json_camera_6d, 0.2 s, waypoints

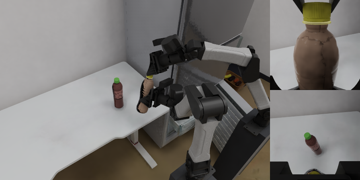R 76 -80 963, -71 12 69, 64 -28 71, 26. L 51 50 1028, -78 -32 54, 62 -26 74, 52. Camera 913, -1 -73 -68
{"right": {"position": [0.076, -0.080, 0.963], "rotation": [-0.284, -0.951, -0.122, 0.643, -0.284, 0.712], "gripper": 0.026}, "left": {"position": [0.051, 0.050, 1.028], "rotation": [0.096, -0.913, -0.398, 0.619, -0.258, 0.742], "gripper": 0.052}}

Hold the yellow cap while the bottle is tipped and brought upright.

{"right": {"position": [0.090, -0.080, 0.967], "rotation": [-0.423, -0.859, -0.289, 0.639, -0.509, 0.577], "gripper": 0.000}, "left": {"position": [0.082, 0.029, 1.059], "rotation": [-0.067, -0.804, -0.591, 0.627, -0.494, 0.602], "gripper": 0.012}}
